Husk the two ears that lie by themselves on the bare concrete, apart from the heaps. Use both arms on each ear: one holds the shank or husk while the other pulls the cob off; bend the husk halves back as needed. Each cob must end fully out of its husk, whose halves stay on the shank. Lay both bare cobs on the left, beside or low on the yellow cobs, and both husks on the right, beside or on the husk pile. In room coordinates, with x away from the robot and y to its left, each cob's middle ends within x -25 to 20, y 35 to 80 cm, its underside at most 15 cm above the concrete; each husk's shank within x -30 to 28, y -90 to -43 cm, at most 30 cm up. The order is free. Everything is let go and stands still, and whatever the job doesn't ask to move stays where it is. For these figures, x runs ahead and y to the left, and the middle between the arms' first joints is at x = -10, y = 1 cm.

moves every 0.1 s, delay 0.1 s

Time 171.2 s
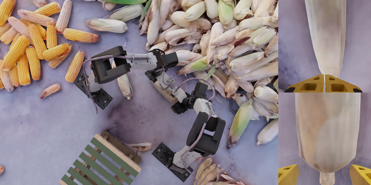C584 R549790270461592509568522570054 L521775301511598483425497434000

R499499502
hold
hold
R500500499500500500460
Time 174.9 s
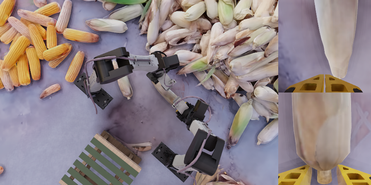C584 R556789263483591538571484569028 L523778300512598485425499433000

R509501495498503495490
R507501496498502497490
R505501497498502498490
R504501498
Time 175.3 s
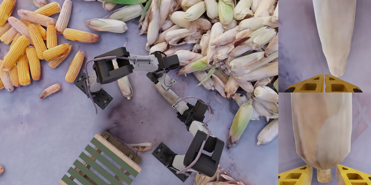C584 R557789262486592537571483568026 L523778300512598485425499433000

R503501498
hold
hold
hold
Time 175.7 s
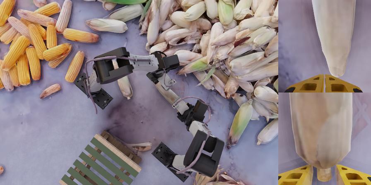C584 R557789262488592537571482568025 L523778300512598485425499433000

R501500500500500500531
R501500500500500500531
R499500501501500501525
R489498505503497505500
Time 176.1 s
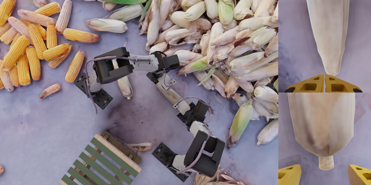C584 R561790260494594534573481566055 L523778300512598485425499433000

R488498505503496506500
R488498505503497506500
R489498505503497505500
R489499505498497508500
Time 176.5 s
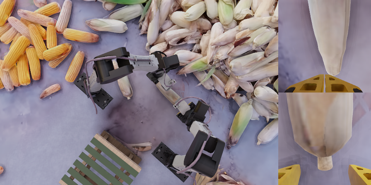C584 R560789260491593535573482566055 L523778300512598485425499433000

R489500506494496511500
R492499511492496513500
R494499516493496513500
R497499513497497509500
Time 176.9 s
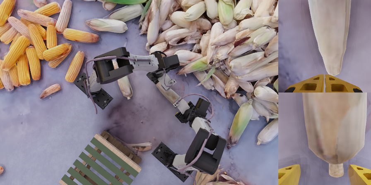C584 R556789261478594525573499569055 L523778300512598485425499433000

R499500510500497504500
R500501506
R501502505
R501502505
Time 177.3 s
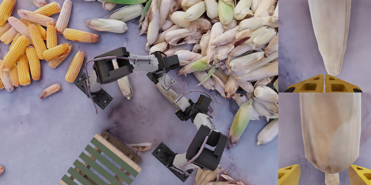C584 R556789262475594524572502569055 L523778300512598485425499433000

R501501504
R501501503
R501501502
hold
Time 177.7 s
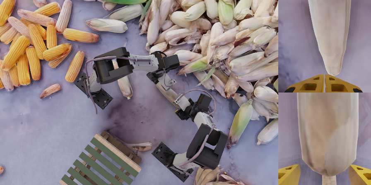C584 R556789263474594524571502570055 L523778300512598485425499433000

hold
hold
hold
R500500501496500504500
R500500501492500508500
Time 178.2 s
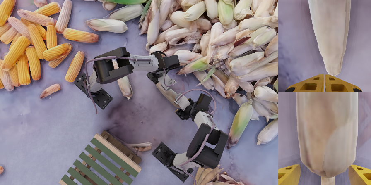C584 R555790263472594522571504571055 L523778300512598485425499433000

R502500504491500511500
R503499506491500511500
R502499505496499508500
R501499505500499504500
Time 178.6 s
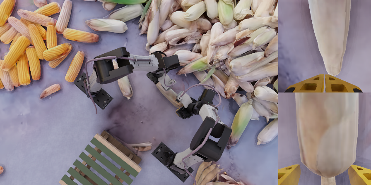C584 R556790264462592510569521569055 L523778300512598485425499433000

hold
hold
hold
R500501499500501500460
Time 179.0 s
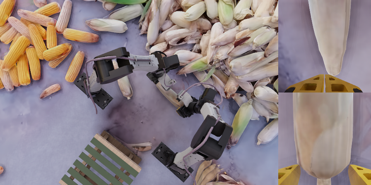C584 R556789264460591511568521570055 L523778300512598485425499433000

R501501499500501500460
R500501498500501500462
R500501499500500500462
R500501498499500500462
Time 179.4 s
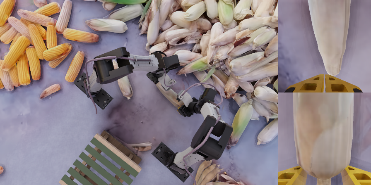C584 R556789264460591511568521570039 L523778300512598485425499433000

R499500498505500495490 L496500499500498500500
R499500497510500489490 L492500498
R497499494513500486490 L488500497500496500500
R498499494511501484490 L483500496500496501500
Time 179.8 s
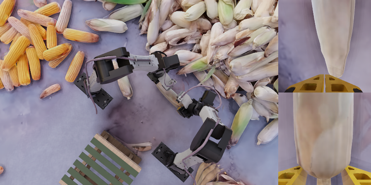C584 R556789264465591521570510571039 L524778301513598485426500433000

R499499495508501485490 L483498496500496501500
R499499495507501485490 L486494497500496500500
R499499495508501484490 L486494497500496500500
R500499495507502485490 L486495497500496500500
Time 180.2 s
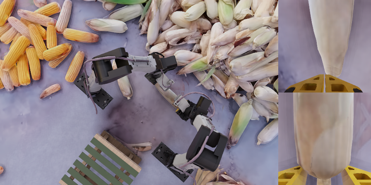C584 R555789263476592532570494571039 L521779300513598485428499431000

R501499496503502489490 L488495498500496500500
R501500497500502493490 L491495499
R502500497499502495490 L492496499
R502500497499502495490 L492496499
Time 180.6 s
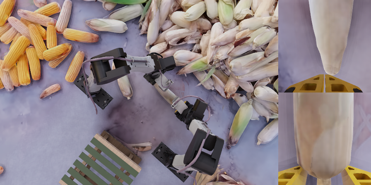C584 R555789263482591537569485571039 L520779299513598485429499429000

R501500497499502496490 L492496499
R501500497499502496490 L495496500
R502500497499502497490 L497498500
R502500497 L497500500
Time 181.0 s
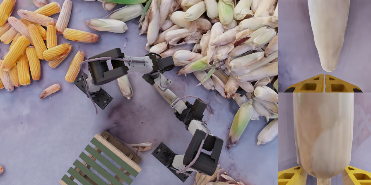C584 R554789263484591537569483570039 L518778299514598486430499429000

R502500498 L498501500
R502500498
R502500498
R502500498
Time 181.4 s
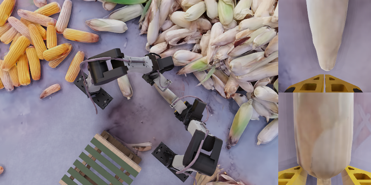C584 R554789263485592537569483570039 L518778299513598486430499428000

R502500498
R503500499495500503490 L501502502498501502500
R503499500491500508490 L503505504496501504500
R503498504489499511490 L507509501497502503500
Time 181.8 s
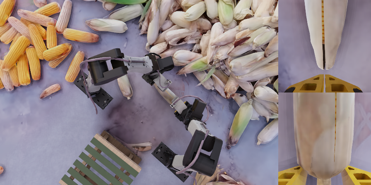C584 R554788262483593532570489570039 L517778299511598485430497428000

R504499508490499513490 L511512501497502500500
R503500510496498510490 L508517497
R502500510500498506490 L508521495
R501500508502498504490 L505524493
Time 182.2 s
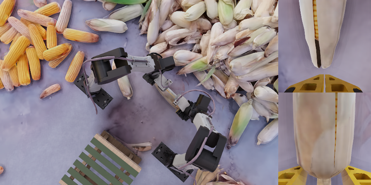C584 R555788262476594523571502570038 L519781299511598485430497429000

R500500507502498503490 L500526491497501502500
R500500507502498503490 L497523488497501503500
R500500507502498503490 L497520486497501503500
R496499503502499503490 L490512479497501503500
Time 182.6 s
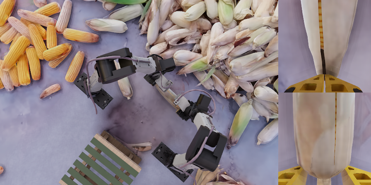C584 R556788262475594522571502570038 L520785298512598485430498429000

R492499499502499503490 L482507473497501503500
R485498492501499502490 L473503467497500503500
R478498485501499503490 L468500463497500502500
R473497480500500503490 L465501463497500503514
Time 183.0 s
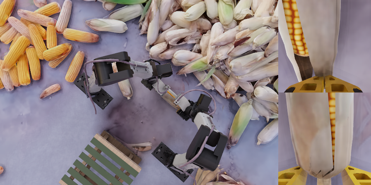C584 R555788261476594524570500571038 L514785291513598485429499429000

R469497479499500504490 L462501464497500504512
R468498480499501504490 L462502468497499504530
R468500481499502505490 L462502470497499505522
R469500483498503506490 L465504476498499505533
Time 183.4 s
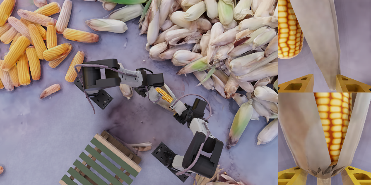C584 R551787257478594524570497572038 L505783281514598484429499430033

R469500484498502507490 L473504482498499504523
R474500488499501507490 L482504489499499504526
R478499491499500507490 L490504494499500503516
R481499494499500507490 L495504496499500502508
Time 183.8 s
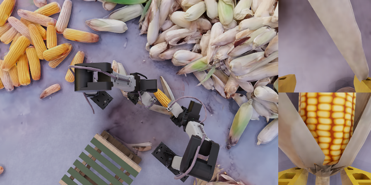C584 R547788254479595524571499570036 L499783277512598483430496429071

R482498495500499507490 L496503497
R483498496501498506490 L498502497
R483498495501498506490 L498502497
R484498495500498506490 L499502497
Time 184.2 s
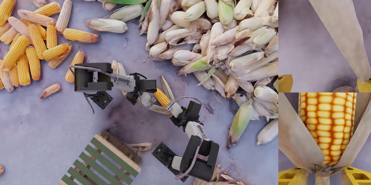C584 R547788254478595523572499570036 L498783277510598483430495429072

R486498497500498506490 L501501498
R489500499505499501490 L505502508500500499500
R488501498509499497490 L507504518501500498500
R489502497510498494490 L512505523
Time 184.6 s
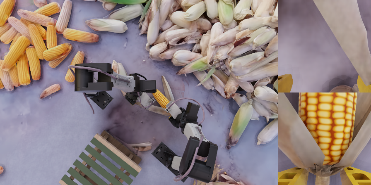C584 R544788252479594527571496570036 L497784278509598483429495429072

R495500500509499493490 L514504524502500497500
R505500504508502491490 L513504520502502498500
R508500505507503491490 L515502518502502497500
R511499504504503492540 L515502516502502497500
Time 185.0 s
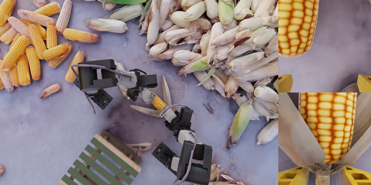C584 R540789250481592534569487571035 L499786283511598484430496428072

R513499503502502494540 L514501515502502498500
R515498502502502494540 L513501514502502498500
R518498502502503493516 L513501514502501498500
R521498502502503493510 L512502514
